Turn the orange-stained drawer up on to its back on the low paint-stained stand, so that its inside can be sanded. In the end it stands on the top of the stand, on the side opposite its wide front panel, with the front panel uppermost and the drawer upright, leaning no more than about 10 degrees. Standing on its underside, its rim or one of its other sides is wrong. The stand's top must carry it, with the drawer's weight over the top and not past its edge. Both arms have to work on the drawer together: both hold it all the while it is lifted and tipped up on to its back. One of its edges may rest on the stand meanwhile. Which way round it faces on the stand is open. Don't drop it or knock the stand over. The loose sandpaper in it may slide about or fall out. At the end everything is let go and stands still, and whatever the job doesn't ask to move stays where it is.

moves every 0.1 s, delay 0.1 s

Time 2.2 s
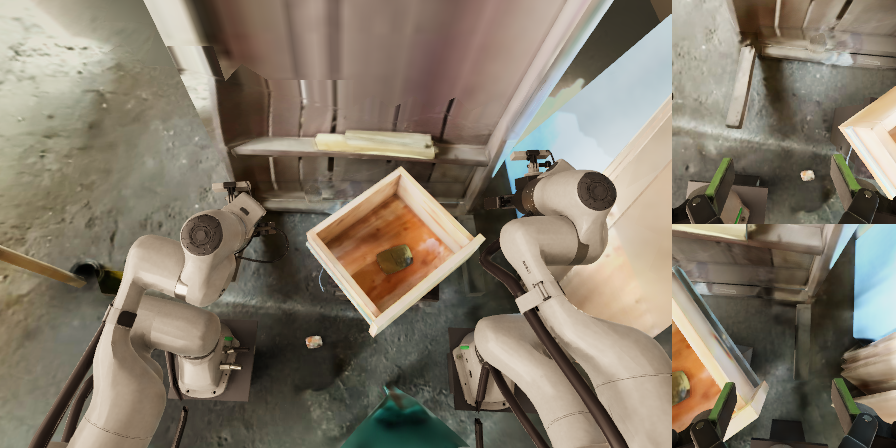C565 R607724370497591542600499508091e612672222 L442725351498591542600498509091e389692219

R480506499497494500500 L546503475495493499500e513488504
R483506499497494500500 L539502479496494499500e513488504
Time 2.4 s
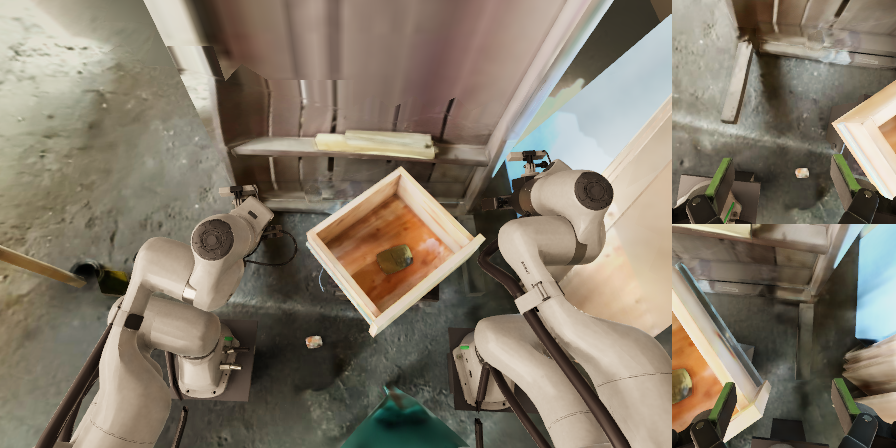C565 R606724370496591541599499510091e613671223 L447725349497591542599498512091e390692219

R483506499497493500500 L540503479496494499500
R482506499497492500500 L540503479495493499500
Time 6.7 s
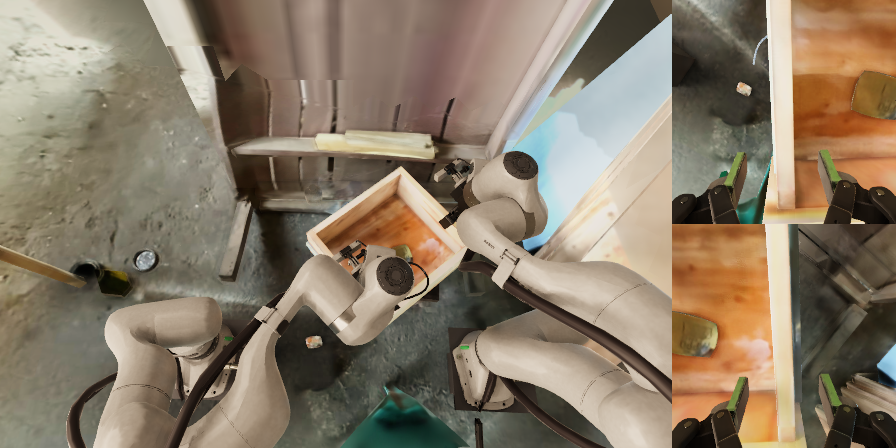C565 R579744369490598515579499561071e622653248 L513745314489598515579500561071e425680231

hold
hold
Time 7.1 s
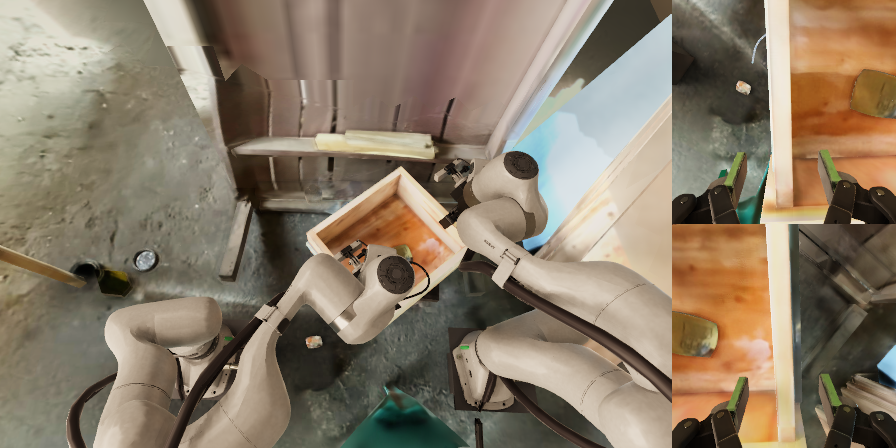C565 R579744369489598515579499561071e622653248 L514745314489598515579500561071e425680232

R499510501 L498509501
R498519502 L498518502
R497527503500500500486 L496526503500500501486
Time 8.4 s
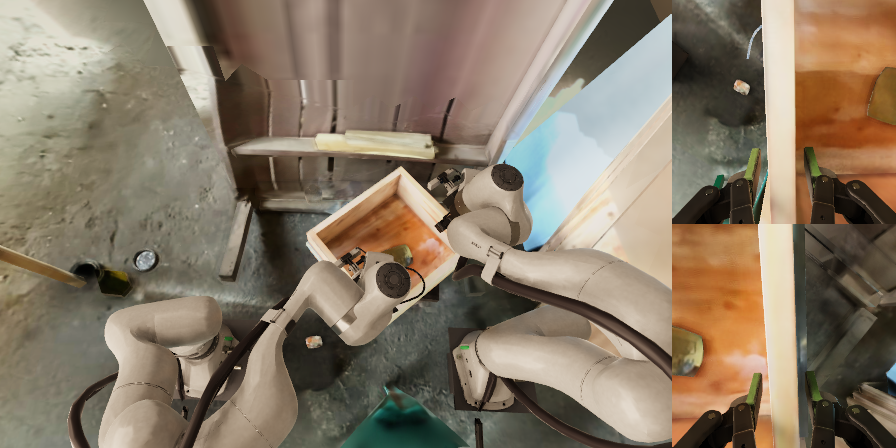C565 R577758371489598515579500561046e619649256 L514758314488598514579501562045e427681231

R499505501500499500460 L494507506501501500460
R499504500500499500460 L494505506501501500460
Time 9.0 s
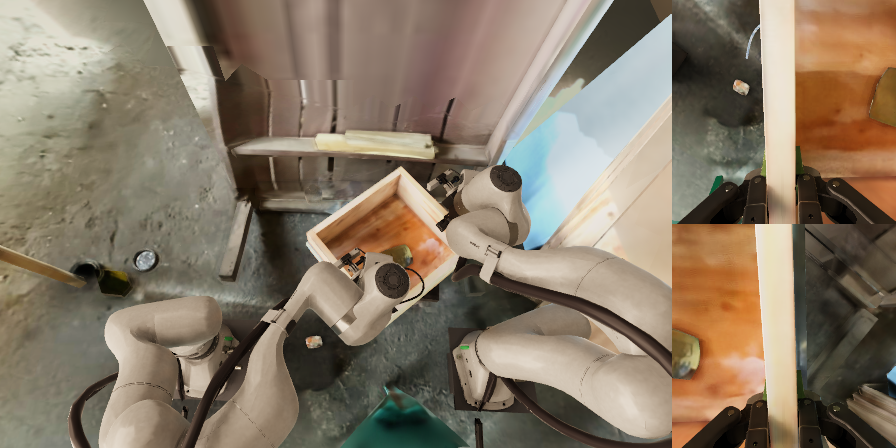C565 R577760371489598515579500561022e619649258 L514759314488598513578501562021e427681231

R499500499500500500479 L494503506501501500479
R499500499500500500479 L494503506501501500479
L494503506
L494503506
L494503506
L494503506
L494503506
L494503506
L494503506
L494503506
L494503506
L494503506
L494503506
L494503506
R499493499498500499490 L494496505500501499490
R499486499497500498490 L494488505499501498490
R498473498494500496490 L494475505496501496490
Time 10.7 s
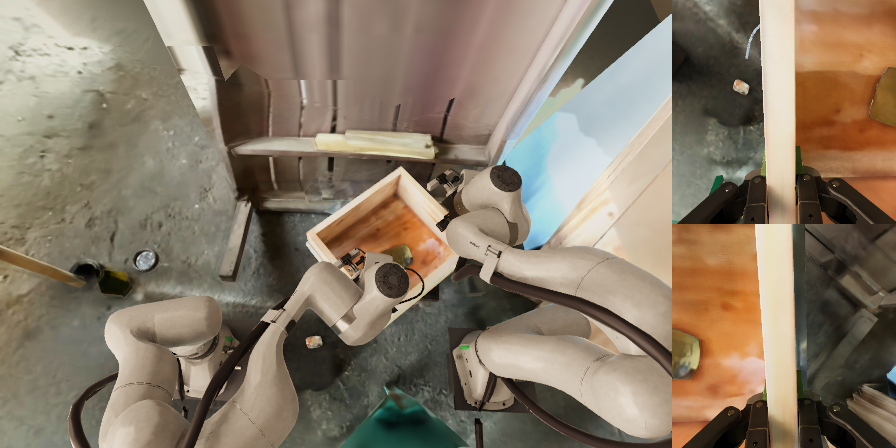C565 R577760371489598515579500561022e619649258 L514759314488598513578501562021e427681231

R498459498492500495490 L493461504494501495490
R497443498490500492490 L493444502491500492490
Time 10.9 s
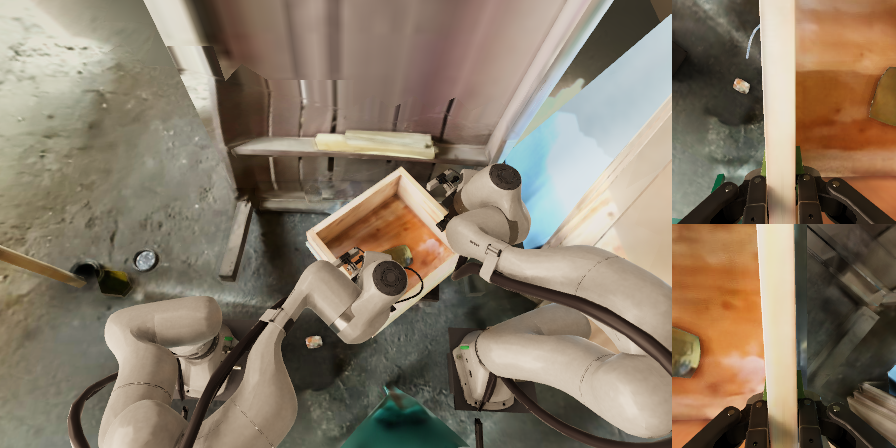C565 R577759371489599512579501561022e619649258 L513758314489599511579501561021e427681232

R496430498490501490490 L494432500490500491490
R495425495488503488490 L492427499487502489490
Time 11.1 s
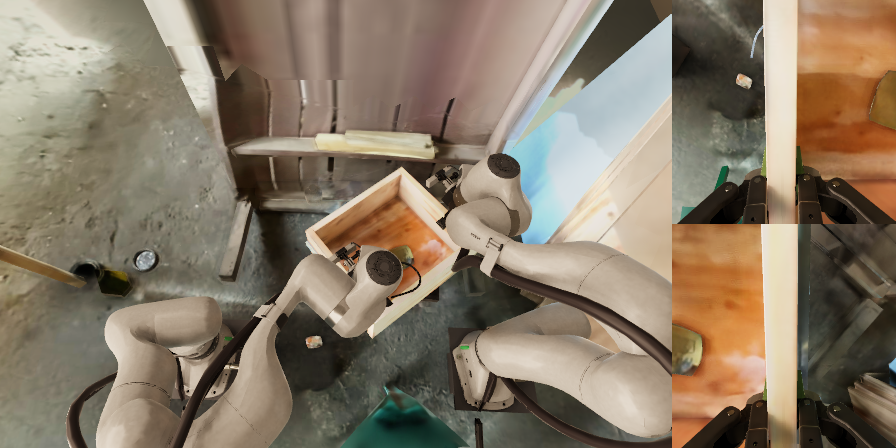C565 R577754369492599506579503562022e618649258 L512753314492599507579502561022e425679232

R495423493488504487490 L489426500486504488490
R496430488487508487490 L484434503486508488490
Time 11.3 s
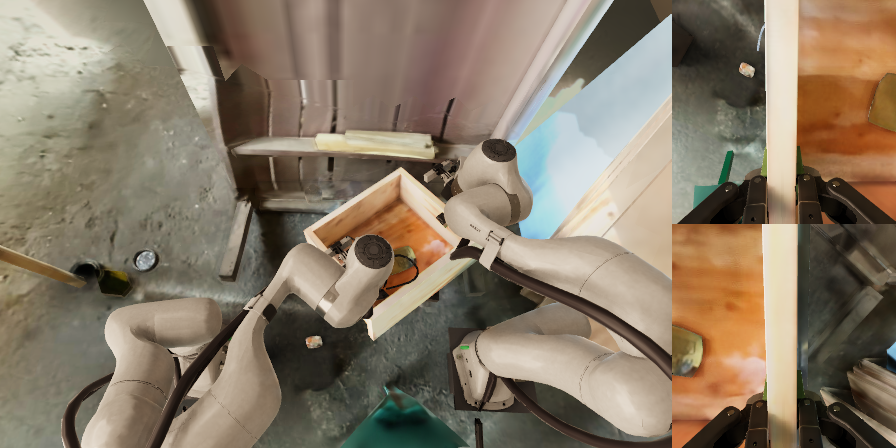C565 R576747367497600499579503561022e618648259 L511744313497600500579502561022e422675234

R498438483487511487490 L481441505486511488490
R499446479487513488490 L479449508487514489490
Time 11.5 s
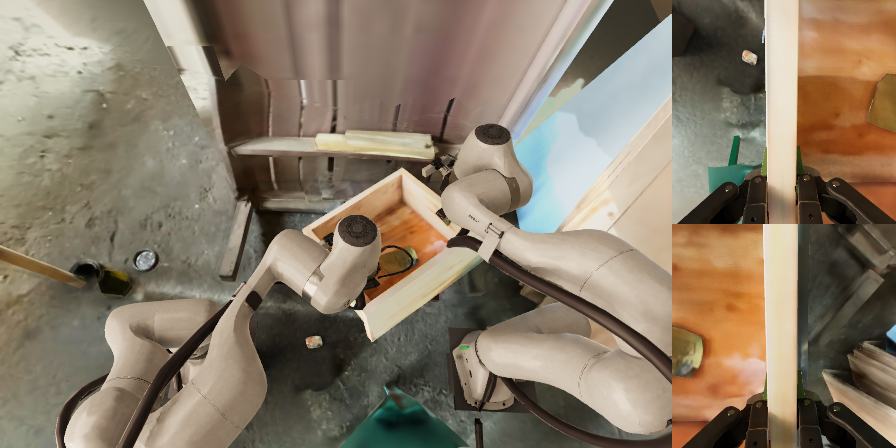C565 R576739365502600492581504558022e616648260 L508736313503600492581503558021e418671236

R500451476488515488490 L478453509487516490490
R500454473488517489490 L478455511488517491490
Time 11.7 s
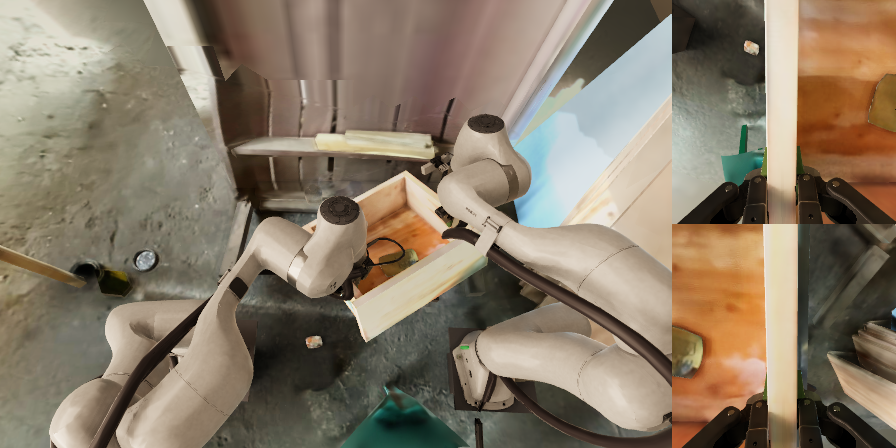C565 R575735361506599484585503553022e615647261 L505731313507598484585503553021e416667239

R500455471488518490490 L478456512488518491490
R499457469487519491490 L478457513487519492490
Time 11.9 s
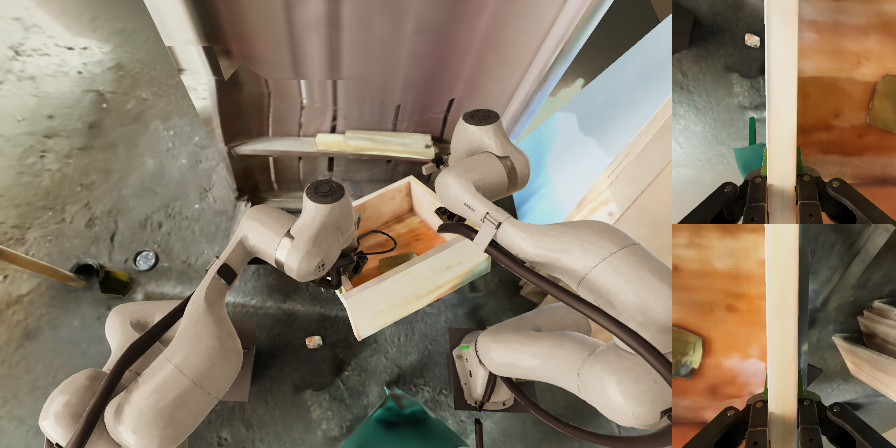C565 R575731357509597477589503546022e614647262 L501728315510597477589502546021e414664243

R499459468486520492490 L479457514487519493490
R499460468486520492490 L482458515486519494490
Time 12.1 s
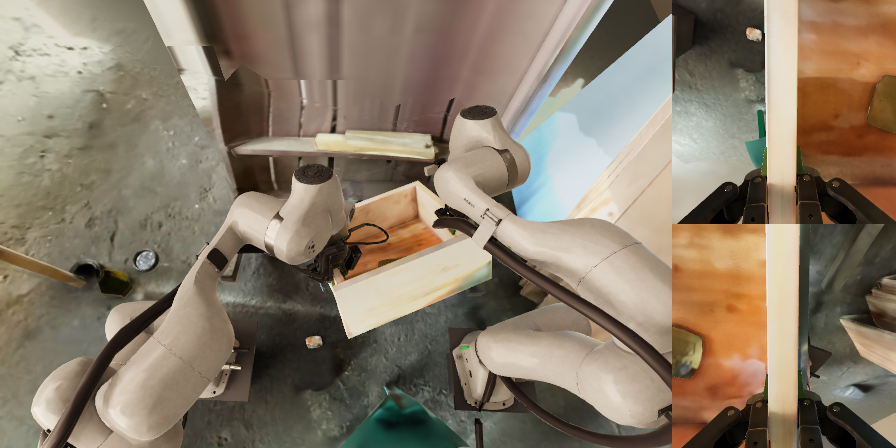C565 R575728352510595470592503539022e614647263 L497725317511595470592502538021e412660247

R500461468485520493490 L484457516485520495490
R501461469484520493490 L488457518483520495490
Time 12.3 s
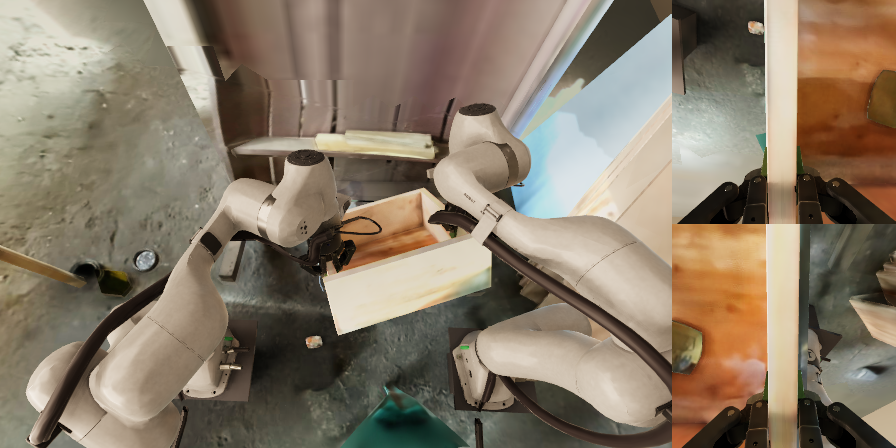C565 R575726347509592462595503530022e613647263 L494722319510592463595501530021e412656252

R501462470483520494490 L490457520482520496490
R501463473482519494490 L492459522480519496490
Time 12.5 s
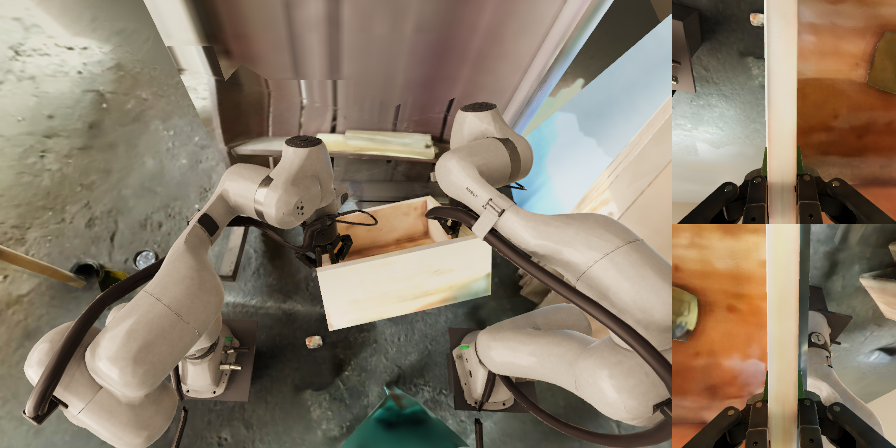C565 R575724342508589454597503522022e613646264 L492720321509589455598501522021e411653260

R501464475481518495490 L494459523479518497490
R502466478479517495490 L497461523478517497490
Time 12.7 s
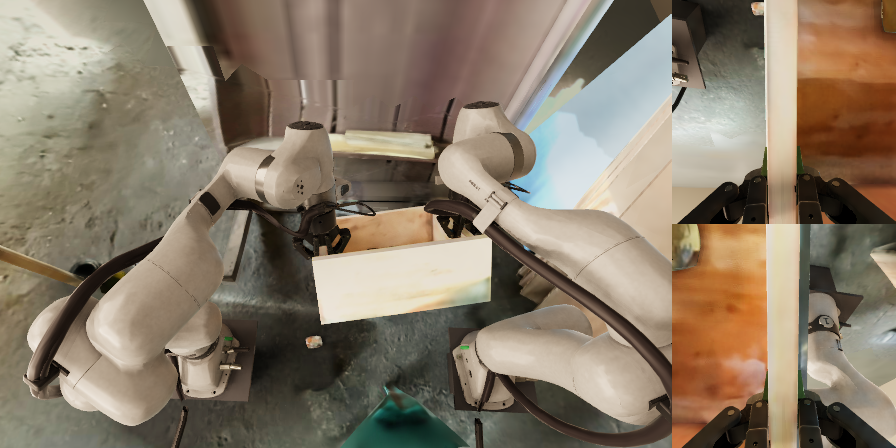C565 R575722337505584446599503514022e612646265 L491718324506585447599501514021e411649269

R502468481478516496490 L499462523477516498490
R503476488476514496490 L501471525475514499490
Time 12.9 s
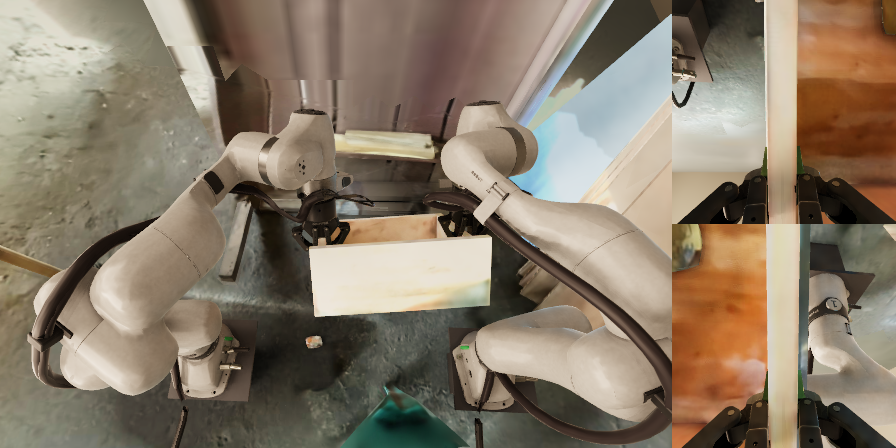C565 R575720334502579439600503507022e611646267 L490716327503579439600501507021e411647280

R503484494475512497490 L502478526474512499490
R503490508473508497490 L502485531473509499490
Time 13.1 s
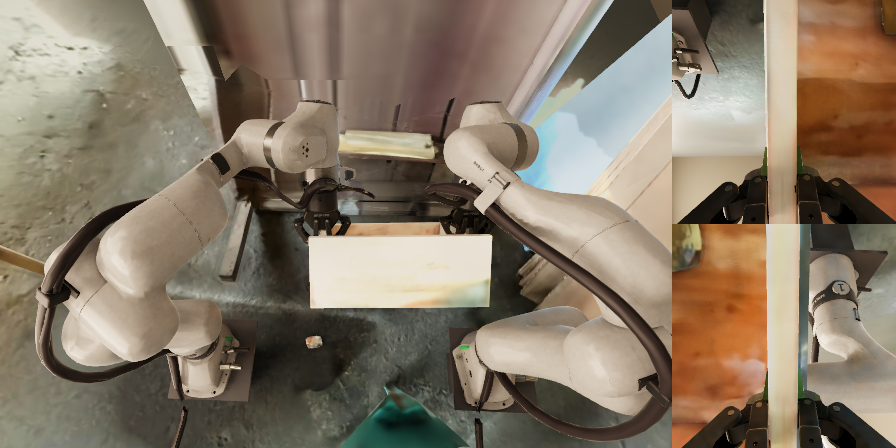C565 R575720332498573431600504501022e610645271 L490715330500573431600502501021e411645292

R503492520472506497490 L502487536472507500490
R504494531472503497490 L503490541472505501490
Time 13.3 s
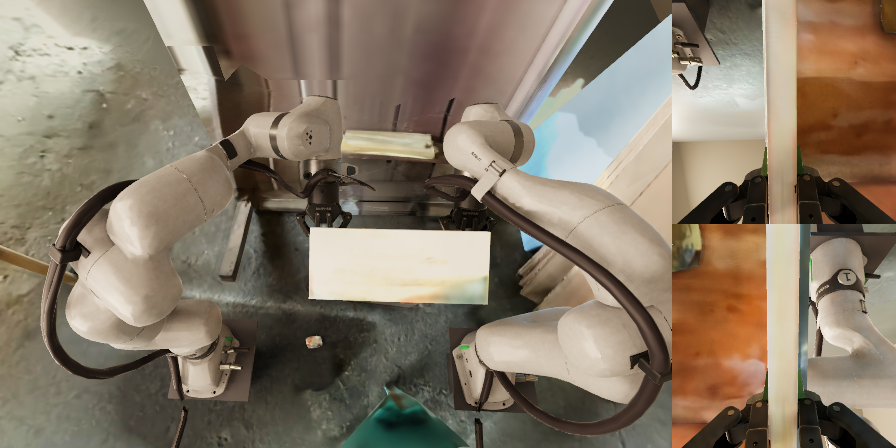C565 R575723333496565424600504497022e609644278 L490718334498565424600501498022e411646306

R505496538472502498490 L503490545473504501490
R504498536477501498490 L502494542478503502490
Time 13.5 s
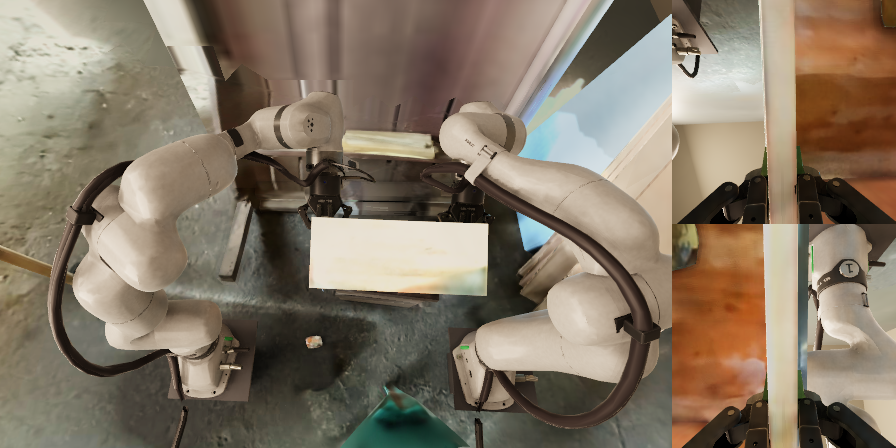C565 R575724336495556417600503496022e607644289 L491718339497555416600500497022e410650319

R503504534478501498490 L501500540480503502490
R503508530480500498490 L501503536483503502490
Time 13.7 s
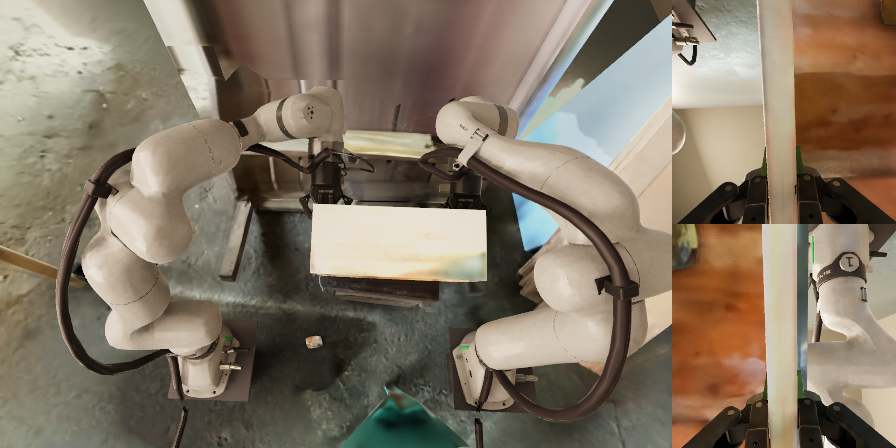C565 R576725342494548412600503495022e605646300 L491719345497545411600499497022e410655331

R503512526483500498490 L500506532486503502490
R502510518487500498490 L500505522490503502490
